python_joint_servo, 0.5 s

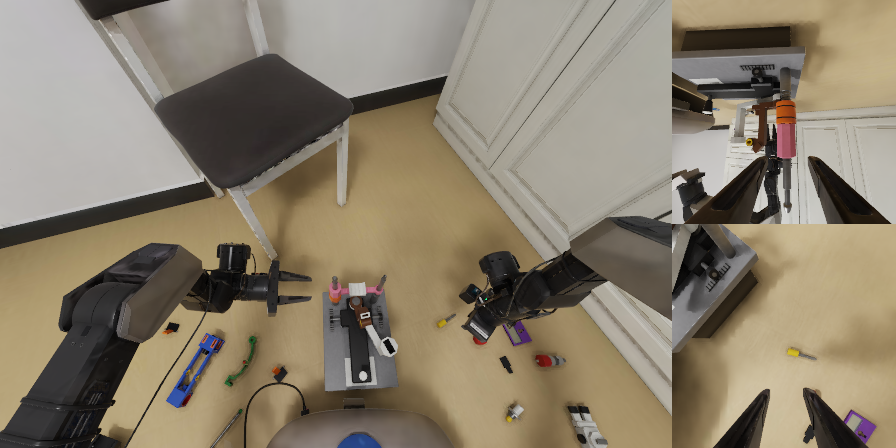R joints 5 140 -71 -7 3 -42, 338 -290 159, -2 10 -100, 70 -70 -9, 32. L joints -7 155 -90 -33 -71 -119, 406 111 224, 4 -97 -24, 100 5 0, 39. Camera 230 40 823, 51 0 -86, -1 -100 0
right.servo_j([0.080, 2.435, -1.233, -0.129, 0.060, -0.725])
right.gripper.move(0.032)
left.servo_j([-0.120, 2.704, -1.569, -0.570, -1.233, -2.084])
left.gripper.move(0.039)

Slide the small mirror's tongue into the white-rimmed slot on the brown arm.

right.servo_j([-0.083, 2.524, -1.111, -0.332, 0.105, -0.662])
right.gripper.move(0.030)
left.gripper.move(0.040)
